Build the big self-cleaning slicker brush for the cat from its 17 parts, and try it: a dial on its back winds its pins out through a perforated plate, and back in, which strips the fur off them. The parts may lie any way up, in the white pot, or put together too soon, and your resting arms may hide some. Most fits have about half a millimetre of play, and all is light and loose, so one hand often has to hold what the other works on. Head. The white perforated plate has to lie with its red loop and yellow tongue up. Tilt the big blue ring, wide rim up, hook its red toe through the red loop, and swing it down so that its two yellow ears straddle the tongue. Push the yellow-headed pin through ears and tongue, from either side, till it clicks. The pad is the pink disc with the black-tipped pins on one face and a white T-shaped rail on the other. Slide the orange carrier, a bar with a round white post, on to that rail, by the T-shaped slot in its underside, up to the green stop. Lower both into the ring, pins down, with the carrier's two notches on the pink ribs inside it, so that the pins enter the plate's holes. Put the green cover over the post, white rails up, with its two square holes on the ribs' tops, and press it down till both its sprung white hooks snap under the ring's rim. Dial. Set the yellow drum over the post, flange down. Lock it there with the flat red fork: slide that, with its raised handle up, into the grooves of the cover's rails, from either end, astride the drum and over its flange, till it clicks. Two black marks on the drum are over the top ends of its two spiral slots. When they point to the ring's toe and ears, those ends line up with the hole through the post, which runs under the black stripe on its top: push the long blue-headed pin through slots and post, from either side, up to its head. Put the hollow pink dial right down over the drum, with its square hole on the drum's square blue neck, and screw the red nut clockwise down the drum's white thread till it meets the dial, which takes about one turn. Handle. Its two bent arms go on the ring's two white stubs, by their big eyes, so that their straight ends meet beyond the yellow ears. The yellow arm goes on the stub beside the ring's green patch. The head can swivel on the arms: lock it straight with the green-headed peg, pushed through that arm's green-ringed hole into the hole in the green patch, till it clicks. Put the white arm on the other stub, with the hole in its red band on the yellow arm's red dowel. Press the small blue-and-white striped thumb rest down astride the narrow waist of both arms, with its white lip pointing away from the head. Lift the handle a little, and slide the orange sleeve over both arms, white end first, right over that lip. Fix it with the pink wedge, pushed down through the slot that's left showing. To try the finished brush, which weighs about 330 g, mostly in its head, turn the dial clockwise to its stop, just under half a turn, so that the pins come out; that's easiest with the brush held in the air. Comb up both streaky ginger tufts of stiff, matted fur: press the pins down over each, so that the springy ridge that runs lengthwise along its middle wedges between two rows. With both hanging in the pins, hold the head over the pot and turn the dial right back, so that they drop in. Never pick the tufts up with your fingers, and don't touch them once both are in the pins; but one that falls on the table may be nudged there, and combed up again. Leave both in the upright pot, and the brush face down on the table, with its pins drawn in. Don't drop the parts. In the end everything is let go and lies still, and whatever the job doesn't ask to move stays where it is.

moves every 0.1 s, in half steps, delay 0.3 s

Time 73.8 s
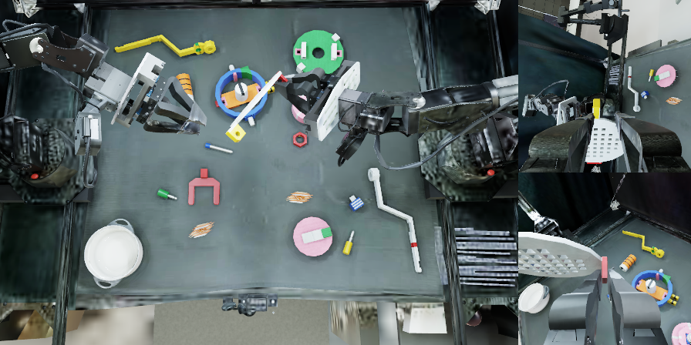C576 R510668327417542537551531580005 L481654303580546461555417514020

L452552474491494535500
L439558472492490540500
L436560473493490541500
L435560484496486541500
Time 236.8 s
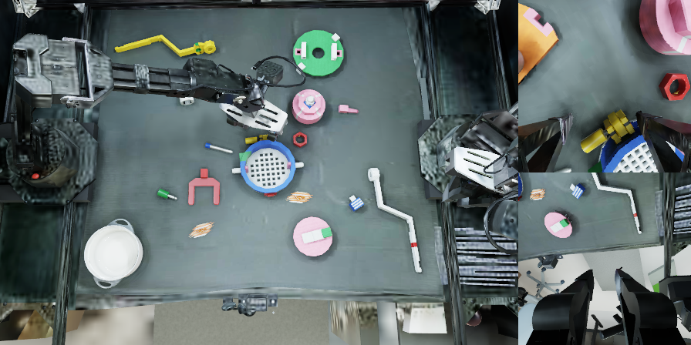C576 R584683280473592471594519471021 L504746333523597497414522546066

R495518489506500495500 L501496506504518498500
R497520491505500493500 L501496506504518498500
R498518489506500492500 L501496506502520497500
R497518491506498492500 L503496507502520497500
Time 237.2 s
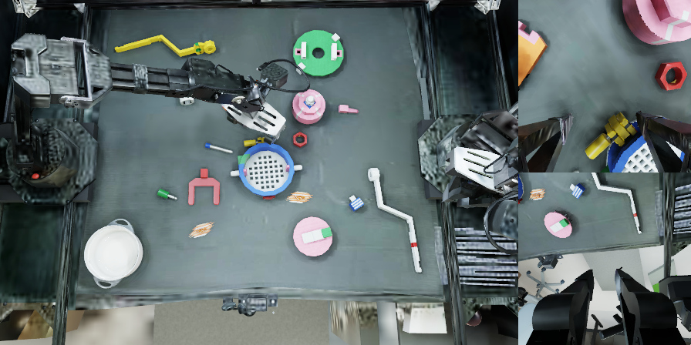C576 R584683280473592472594519471021 L504746333524597497421522558066

R497518491506498492500 L500498507502518497500
R497518491506500492500 L499498509502518497500
R497518491506500492500 L500498507503518495500
R495518489505500493500 L500498510503518495500
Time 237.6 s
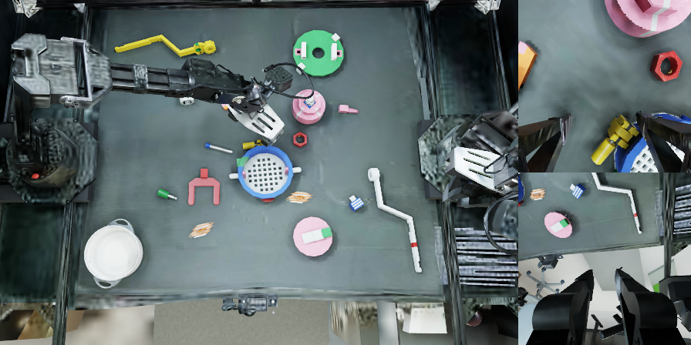C576 R584683280473592471594518472021 L504746332524597495430521569066

R495518489506500495500 L502496508502518497500
R495520489507500493500 L502494508502518497500
R495518489506500492500 L500496510502518497500
R497518491505500493500 L502494508502518497500
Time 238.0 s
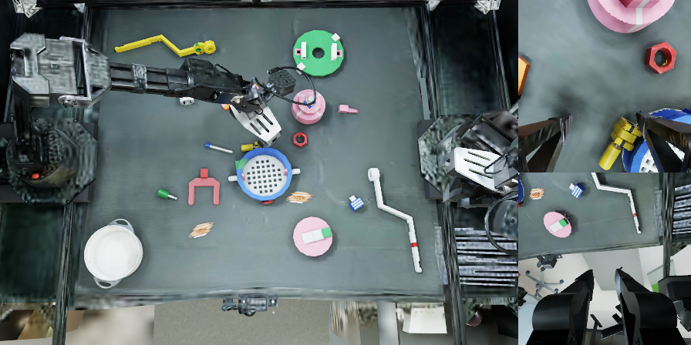C576 R584683280473592471594519472021 L504746332525597494441520578066

R497518491506500492500 L500494510503518495500
R496518492507500493500 L502496508502518497500
R496518492505500493500 L503494509503516495500
R497518491505500493500 L503498509502516497500
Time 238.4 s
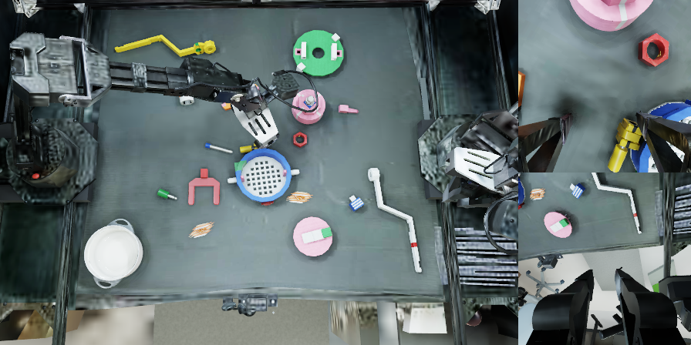C576 R584683280473592471594518472021 L504746333526596493452519586066

R497518491506500492500 L500496510502518497500
R495520489507500493500 L500496510502518497500
R495518489506500495500 L502496508505518496500
R496518492506500492500 L500496510505518496500
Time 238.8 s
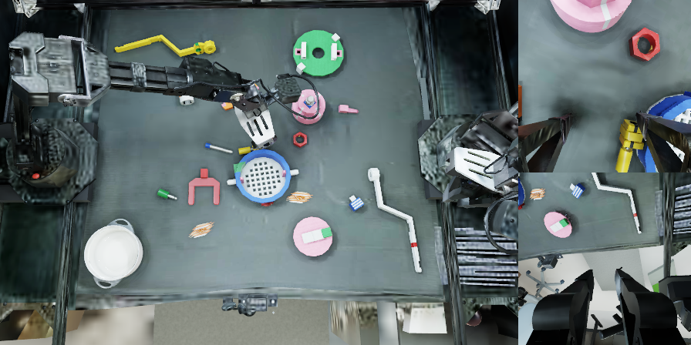C576 R584683280473592471594518472021 L505746333526596492464518592066

R498518489506498492500 L497498508502518497500
R497518491506500492500 L499498509502518497500
R497518491505500493500 L499498509502518497500
R495518489505500493500 L500498510502518497500
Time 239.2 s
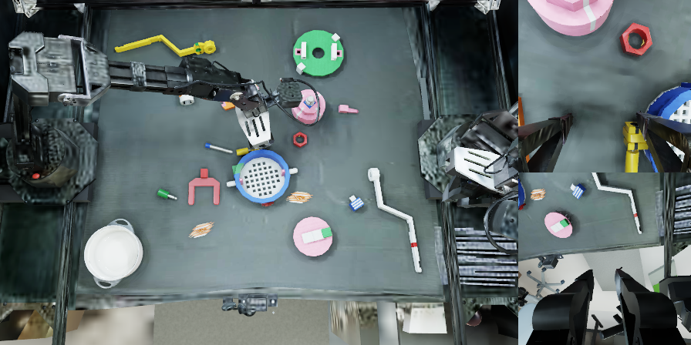C576 R584683280473592471594518472021 L504746333526596491477515596066

R495518489506500492500 L502496508502518497500
R496516492506500495500 L502496508502516497500
R495518489506500495500 L500498510502516497500
R496518492507500493500 L502496511501510498500
